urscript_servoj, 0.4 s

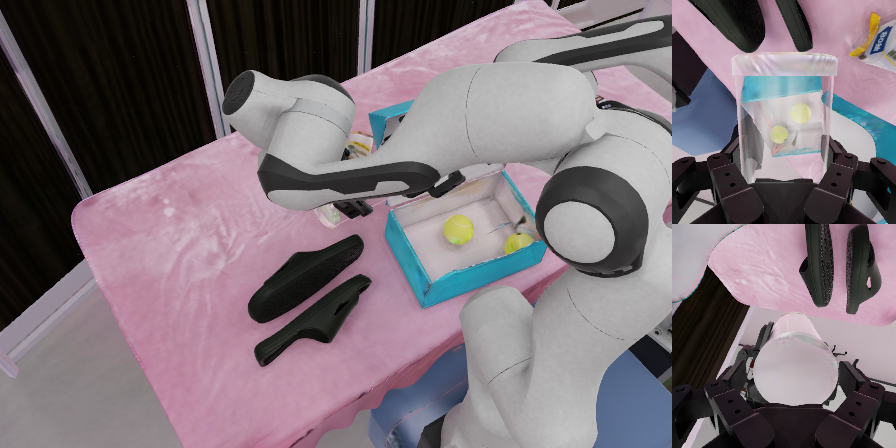R joints 31 -10 19 -137 104 161 1, 390 201 335, 30 79 -53, -94 16 -29, 85. L joints 79 -18 -59 -131 -38 92 -78, 408 258 286, -19 -51 -84, 94 -35 0, 68. Camera -154 637 1213, 48 -28 -84, -51 -86 0
servoj([0.5327, -0.1724, 0.3383, -2.3944, 1.8169, 2.8028, 0.0254]) # right
rq_move(0) # right
servoj([1.3829, -0.3202, -1.0224, -2.2815, -0.6618, 1.6101, -1.3677]) # left
rq_move(52) # left

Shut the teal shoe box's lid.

servoj([0.5071, -0.3822, 0.2737, -2.5408, 1.4888, 2.6692, 0.2462]) # right
servoj([1.4920, -0.1292, -1.1563, -2.2228, -0.5054, 1.7483, -1.3775]) # left
rq_move(172) # left
